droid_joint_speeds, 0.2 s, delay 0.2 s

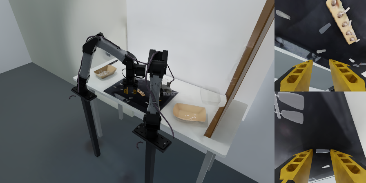R joints 31 111 70 -51 0 65, 285 -135 13, -3 -1 -100, -56 -83 2, 41. L joints -58 111 79 -59 1 -94, 182 11 51, -1 1 -100, 58 -82 -2, 39. Camera -539 -682 777, 61 54 -58, 66 -75 -1

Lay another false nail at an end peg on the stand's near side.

[0.00, 0.00, 0.00, 0.00, 0.00, 0.00, 0.56, -0.01, 0.03, -0.07, 0.08, -0.02, -0.18, 0.58]
